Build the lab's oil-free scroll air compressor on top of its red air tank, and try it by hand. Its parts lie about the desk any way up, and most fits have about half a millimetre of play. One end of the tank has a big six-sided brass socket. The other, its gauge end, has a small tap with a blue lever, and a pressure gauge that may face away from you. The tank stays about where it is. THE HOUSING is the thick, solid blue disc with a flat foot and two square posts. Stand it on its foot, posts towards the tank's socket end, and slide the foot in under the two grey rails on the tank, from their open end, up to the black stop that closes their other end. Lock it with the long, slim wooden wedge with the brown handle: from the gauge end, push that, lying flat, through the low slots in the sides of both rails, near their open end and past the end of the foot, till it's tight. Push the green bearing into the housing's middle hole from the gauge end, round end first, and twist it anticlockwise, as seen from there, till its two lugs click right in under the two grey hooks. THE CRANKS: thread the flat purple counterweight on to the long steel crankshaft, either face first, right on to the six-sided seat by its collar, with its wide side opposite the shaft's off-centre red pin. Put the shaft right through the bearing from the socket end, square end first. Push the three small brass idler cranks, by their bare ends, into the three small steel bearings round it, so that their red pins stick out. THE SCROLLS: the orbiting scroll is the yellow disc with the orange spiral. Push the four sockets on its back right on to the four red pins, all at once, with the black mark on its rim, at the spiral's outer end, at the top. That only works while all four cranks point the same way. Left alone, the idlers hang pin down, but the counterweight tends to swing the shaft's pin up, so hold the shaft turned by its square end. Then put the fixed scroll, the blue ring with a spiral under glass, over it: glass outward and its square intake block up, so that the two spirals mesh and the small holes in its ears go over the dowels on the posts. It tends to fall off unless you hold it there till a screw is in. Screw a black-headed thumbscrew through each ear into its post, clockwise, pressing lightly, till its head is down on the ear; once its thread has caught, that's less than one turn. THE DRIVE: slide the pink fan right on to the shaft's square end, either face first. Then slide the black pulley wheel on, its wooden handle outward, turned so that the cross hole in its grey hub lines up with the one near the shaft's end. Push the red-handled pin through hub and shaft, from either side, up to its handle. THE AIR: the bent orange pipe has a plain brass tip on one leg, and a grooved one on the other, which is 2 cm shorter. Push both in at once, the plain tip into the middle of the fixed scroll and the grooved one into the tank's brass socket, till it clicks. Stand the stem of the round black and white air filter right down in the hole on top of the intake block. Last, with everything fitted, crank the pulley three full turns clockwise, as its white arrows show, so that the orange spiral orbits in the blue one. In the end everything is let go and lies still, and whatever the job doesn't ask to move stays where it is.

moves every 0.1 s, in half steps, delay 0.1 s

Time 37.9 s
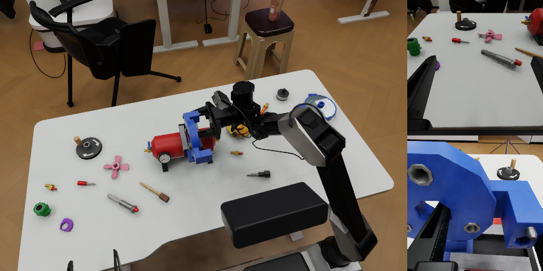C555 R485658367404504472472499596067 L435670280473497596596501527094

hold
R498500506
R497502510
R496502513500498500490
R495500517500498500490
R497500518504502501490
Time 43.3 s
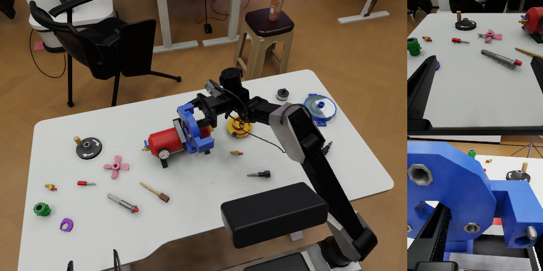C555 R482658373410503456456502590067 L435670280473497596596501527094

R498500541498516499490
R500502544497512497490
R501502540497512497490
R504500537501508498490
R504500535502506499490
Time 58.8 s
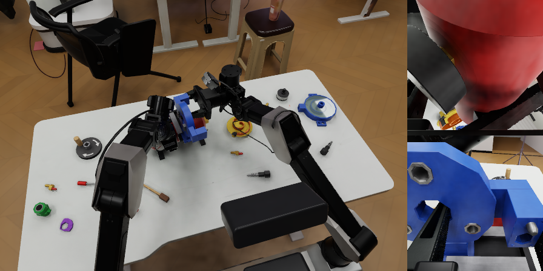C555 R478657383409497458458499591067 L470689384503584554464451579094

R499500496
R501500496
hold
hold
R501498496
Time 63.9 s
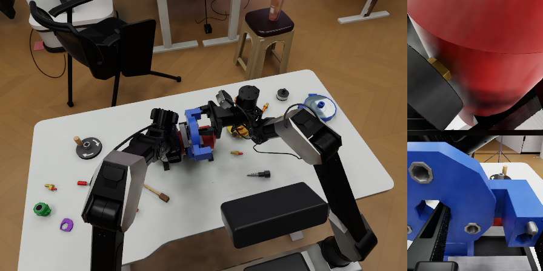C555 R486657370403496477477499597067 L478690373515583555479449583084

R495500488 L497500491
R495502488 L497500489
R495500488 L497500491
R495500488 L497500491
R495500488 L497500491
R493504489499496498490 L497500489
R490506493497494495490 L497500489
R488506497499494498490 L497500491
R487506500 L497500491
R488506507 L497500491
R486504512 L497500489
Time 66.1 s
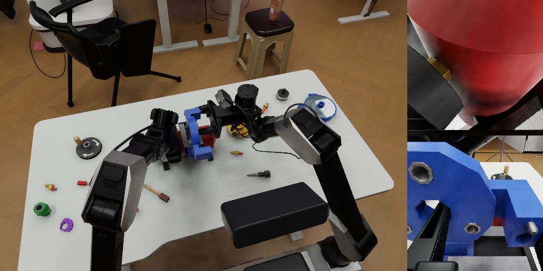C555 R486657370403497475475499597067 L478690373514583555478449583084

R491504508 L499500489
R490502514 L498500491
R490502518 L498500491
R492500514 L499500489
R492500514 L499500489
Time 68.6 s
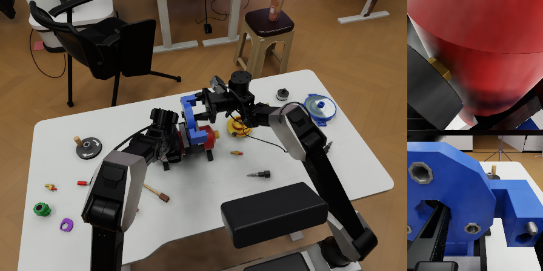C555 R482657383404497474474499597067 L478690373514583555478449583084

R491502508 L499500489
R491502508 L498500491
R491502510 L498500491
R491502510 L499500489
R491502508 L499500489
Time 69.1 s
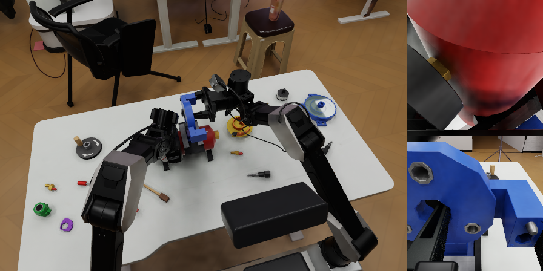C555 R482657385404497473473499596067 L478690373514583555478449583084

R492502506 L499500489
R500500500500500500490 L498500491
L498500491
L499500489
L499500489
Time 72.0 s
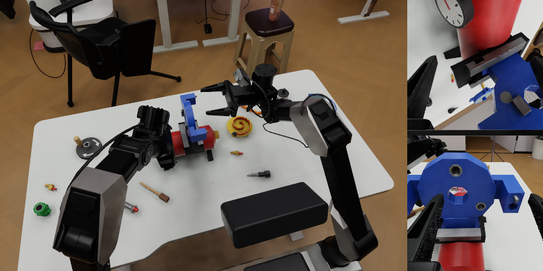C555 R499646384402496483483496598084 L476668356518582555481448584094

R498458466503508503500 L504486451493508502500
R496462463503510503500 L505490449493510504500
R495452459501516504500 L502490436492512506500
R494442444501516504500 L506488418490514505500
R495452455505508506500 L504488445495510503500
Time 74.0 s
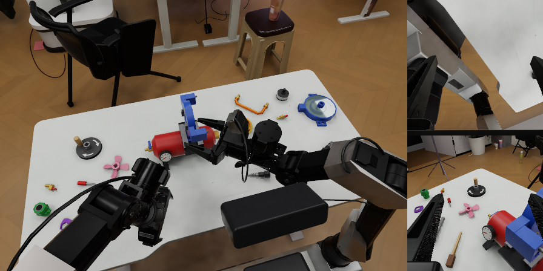C555 R491639346407499536535512593084 L476668298516597519523478595094

R491542468494504492500 L493506448493514508500
R492548471496504493500 L493506454493516508500
R492554471495508490500 L489508447490520512500
R487572459492506485500 L486510435489522516500
R492548471495502490500 L489506459493514510500
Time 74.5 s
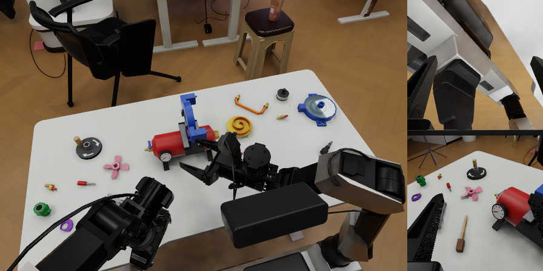C555 R488650339409507541542515590084 L474670287510599511536486592094

R493548473497504489500 L489506466495514509500
R493556473497506489500 L486508462494518513500
R491570462498504487500 L483508451491524516500
R495552475499502489500 L490506470495516511500
R495548475499502489500 L490504476497514510500
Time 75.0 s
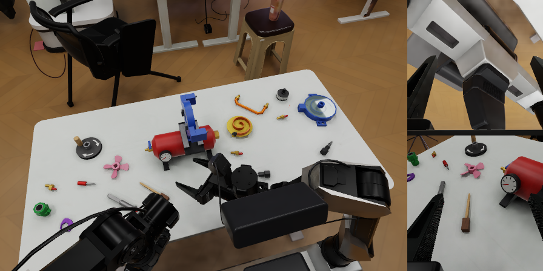C555 R486665331412518544547512588084 L471672277500600504550496586094

R495554474500504487500 L486506477498518514500
R494572463498502485500 L484506470497522518500
R497552474499502489500 L489504480497516512500
R500530485500500494500 L488504484498520514500
R500516492501500496500 L484504485499526523500
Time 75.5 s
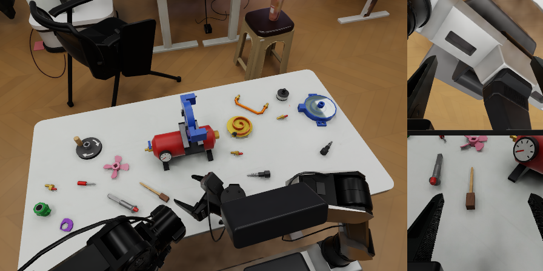C555 R485676326415526546550509586084 L469672273491599504560502580094

R500520492 L486504485500532527500
R499526489502502494500 L488504492500534527500
R499528489500502494500 L491502502503534526500
R499524489500500494500 L494502507505532526500
R499524489 L498500512507532527500
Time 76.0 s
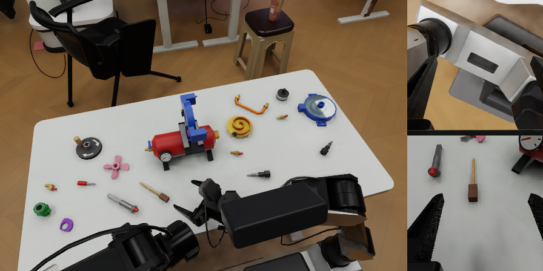C555 R485680324416528547551507586084 L465673272472595512576515563094

R499526489502502494500 L504498516507532527500
R499526489502502494500 L507498519509532526500
R498522491500500494500 L511498520509532526500
R497520495 L513496520509532526500
R497516497501500496500 L516496524509532526500
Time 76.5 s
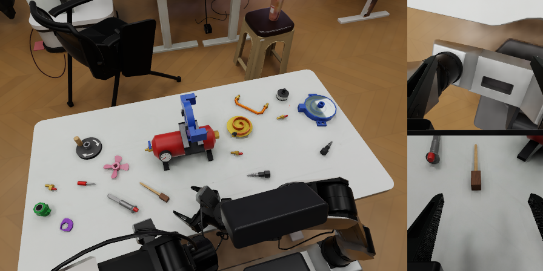C555 R484686321418532548552504586084 L466673277456584531586529541094

R495518496 L518496524509530526500
R495514494 L520496525511530526500
R495514496501500498500 L524496524511532526500
R497508497 L517498513505520518500
L508500502500506508500
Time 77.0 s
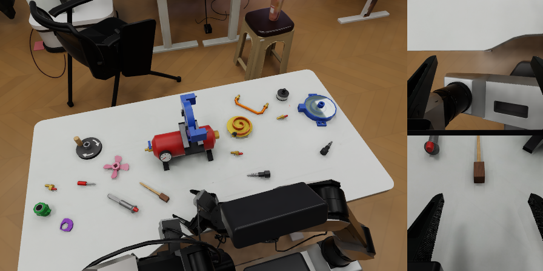C555 R483690320419533548552503586084 L471672283450572549587543525094

hold
hold
hold
hold
R499502502501502498460 L494500500497502497460
R499504502501502498460 L487500500493500496460
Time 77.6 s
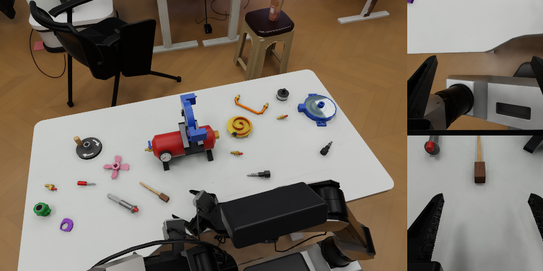C555 R483690320419533548552503585078 L471672283450571549586545524087

R498506499501500498464 L481500501486502490461
R498506499501500498483 L477500501483506487480
R498506499500500500494 L480494504484514485492
R498506499 L484492506482522484500
R498506499501500498500 L493490508486526485500
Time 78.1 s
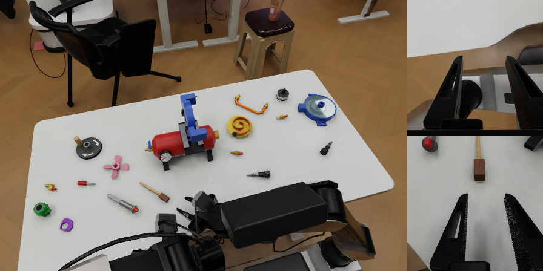C555 R483691320420534549552502585036 L467671283460581543591541508042

R498506499 L497488512489528486500
R498504499 L502488513493532488500
R498506499 L504486516497532491500
R496504499 L506484516500534494500
R496502501 L508484517500534494500
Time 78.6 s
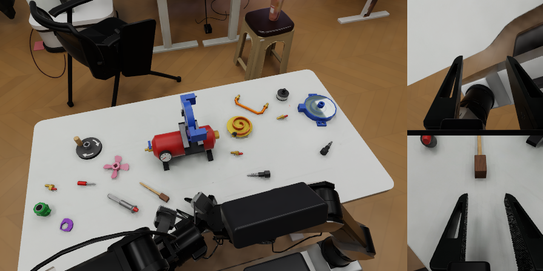C555 R483693320420535549552501585036 L468668287481588544591533473042

R495502503 L509482517502534494500
R494502505502500501500 L509482519505532497500
R493500504 L512482522507534498500
R492500506 L512482522507534498500
R492500506 L513484527510532501500
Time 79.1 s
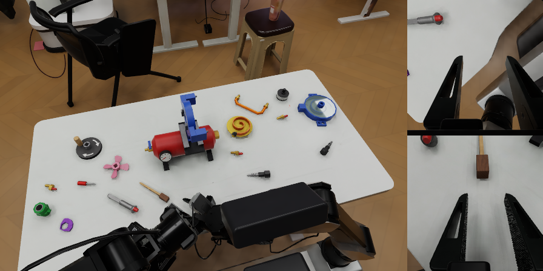C555 R481694320420535548552501585036 L471665291497587549577533446042

R494502507 L512486529512532502500
R496502507 L512498531510526503500
R496502507 L507506527506518502500
R496502507 L506510523504512501500
R496502505 L501512517502506501500
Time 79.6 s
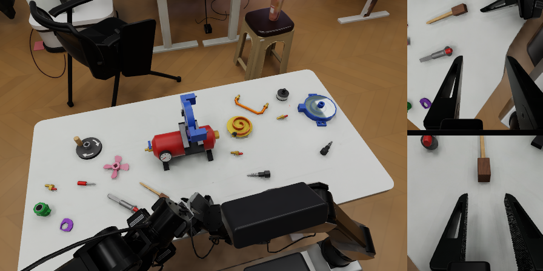C555 R480694321420534549552501585036 L474664298507583555563539433042

R498502506 L500514513
R498502506 L499516510
R498502506 L499514510
R498502506 L500514508
R499502504 L500514508
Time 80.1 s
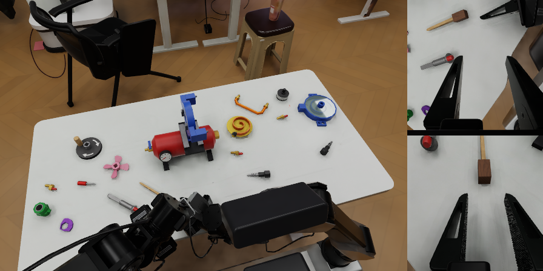C555 R479694321420534549552501585036 L474667300508583555563539432042

R501502504 L501508504
R501502504 L499504502
R501502504
hold
hold
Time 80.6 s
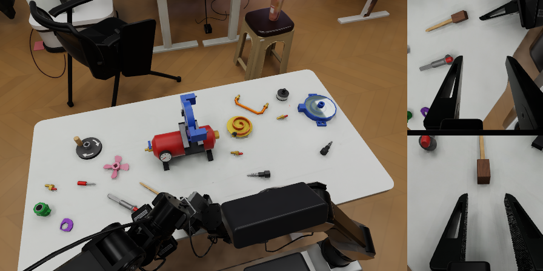C555 R479695322420534549552501585036 L474668301508583555562539432042

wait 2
R493502504497500491500
R485504508494500484500
R480496513492500483500
R476490512492500485500
R475494513493502489500
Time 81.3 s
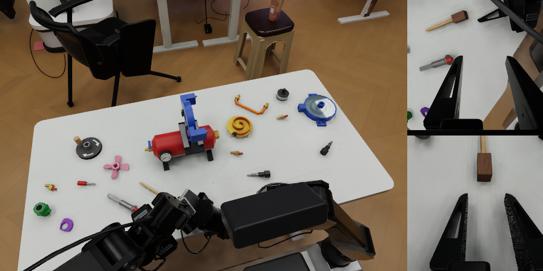C555 R477697323425548546551497586036 L474668301508583555563539432042

R477498514495502494500
R480502513
R489508507
R490508505
R490506505
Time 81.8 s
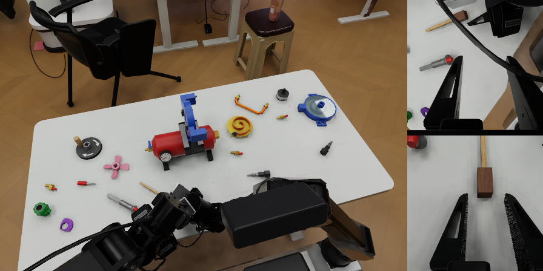C555 R473697325427550546552498585036 L474668301508583555563539432042

R489506507
R489508507
R490506505
R495504503
hold
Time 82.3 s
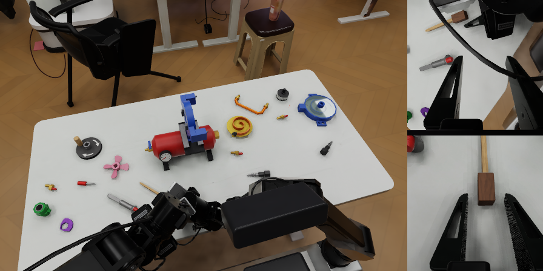C555 R471699327427550546552498585036 L474668301508583555563539432042

hold
hold
R499498502501500498464
R500498500501500498464
R498498499500500500478
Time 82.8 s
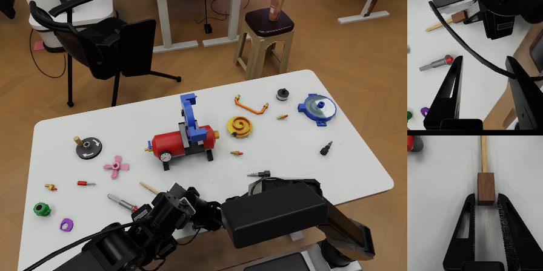C555 R470699327427551546552497585015 L474668301508583555563539432042

R500498500500500500486
R500498500500500500486
R500498500500500500486
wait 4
R500488500
R500474500
R503452503495502503490
R507434504489504507490
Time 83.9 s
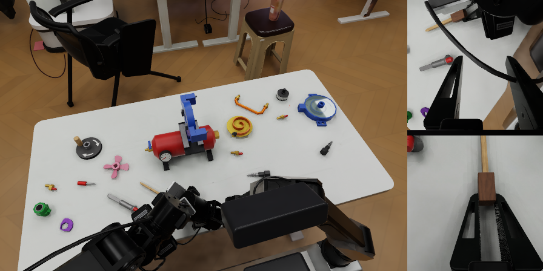C555 R471697327428552546552497585015 L474668301508583555563539432042

R518432510478508510490
R528440512469512512490
R535454517466516509490
R538460513466516509490
R537466509466514509490
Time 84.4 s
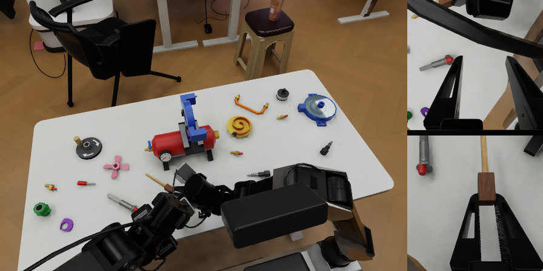C555 R477685328428557539559520578015 L474668301508583555563539432042

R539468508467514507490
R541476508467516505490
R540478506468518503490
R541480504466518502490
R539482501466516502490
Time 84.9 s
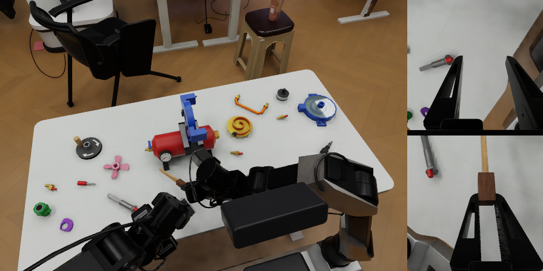C555 R487680329431566529568546557015 L474668301508583555563539432042

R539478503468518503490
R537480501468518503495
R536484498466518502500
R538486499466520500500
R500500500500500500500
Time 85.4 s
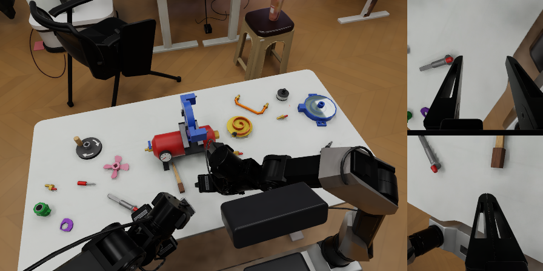C555 R496676329434572519574560528000 L474668301508583555563539432042

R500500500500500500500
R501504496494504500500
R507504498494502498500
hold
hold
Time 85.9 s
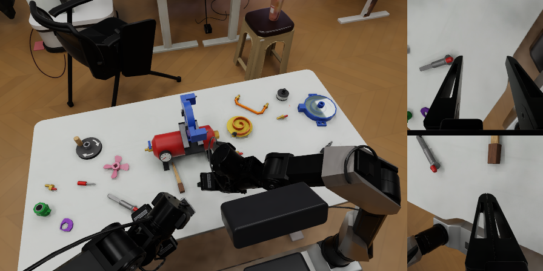C555 R496676329434572519574560529000 L474668301508583555563539432042

hold
hold
R509496505501504498500 L503504505502496499489
R516492511503506497500 L505508512502492499489
R525484520503510497500 L509514519505484497493
R530480526506512495500 L511520526507478496500
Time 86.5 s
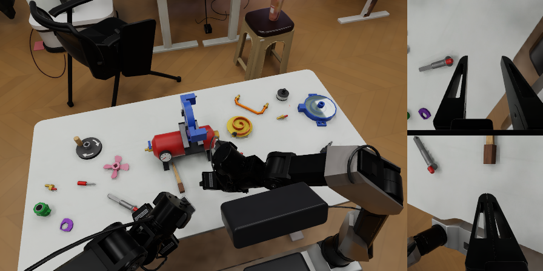C555 R498675330436574522576559527000 L475669303505582557568539438031

R541474531508514494500 L516526530512474495500
R547470533508514494500 L519530533514470494500
R556468535509518492500 L520532531515470492500
R559466539509520492500 L519532528515472492500
R543474525506512493500 L514524517510482495500
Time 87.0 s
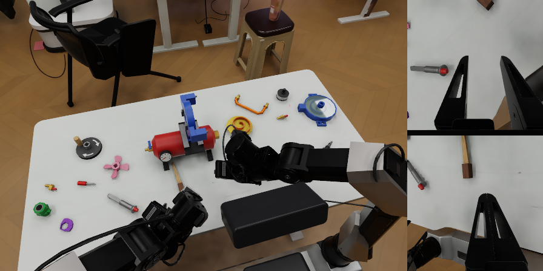C555 R511669338445576535584551519000 L479675312494573568584540463031

R543474523506512493500 L512524514511484493500
R555474525507516492500 L513524519514478489500
R546478520506514493500 L512520514511482493500
R547474518506512495500 L513522512511484493500
R557472519507514492500 L514522517516478488500
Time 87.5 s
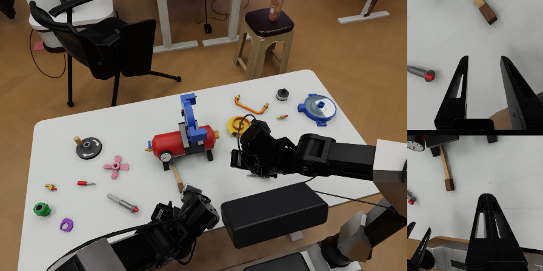C555 R522664343454577543588545513000 L481679316488567574592536482031

R549478519506512493500 L509520511512484493500
R547474516507512496500 L510524509512486493500
R560474516507516490500 L511522512518480489500
R551480511505512491500 L510520507513484491500
R549474510506512495500 L511522505511486491500
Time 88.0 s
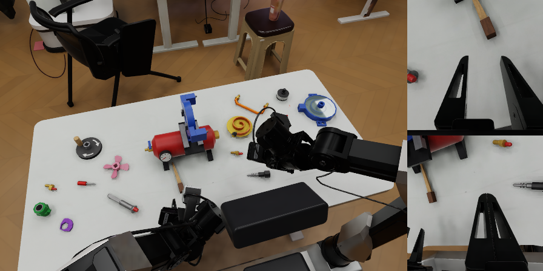C555 R534659346464578551592539505000 L483683319482558579596529501031

R561476512507514492500 L510520509519482487500
R550478508506512493500 L508518507514488489500
R550476507506512493500 L507522504514488489500
R563476506507514490500 L507518506519482485500
R551480505506512493500 L507518504514488489500
